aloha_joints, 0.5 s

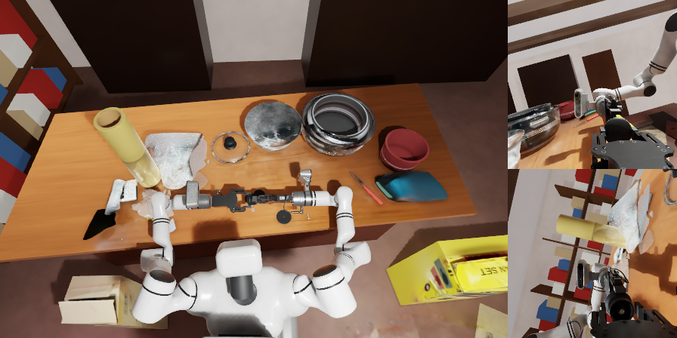R joints 30 101 -80 -56 -60 -94 164, 340 -38 125, 0 100 1, 26 0 -97, 49. L joints -35 -112 67 58 76 98 -77, 340 -7 122, 0 -100 0, -97 0 -26, 46. Camera -109 -41 1102, 51 1 -86, -3 -100 -2
[-0.614, -1.961, 1.172, 1.011, 1.324, 1.706, -1.346, 0.73, 0.521, 1.769, -1.389, -0.977, -1.039, -1.641, 2.860, 0.79]

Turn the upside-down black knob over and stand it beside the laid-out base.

[-0.655, -1.856, 1.296, 1.388, 1.464, 1.607, -1.745, 0.00, 0.572, 1.504, -1.402, -0.959, -1.066, -1.717, 3.115, 0.81]
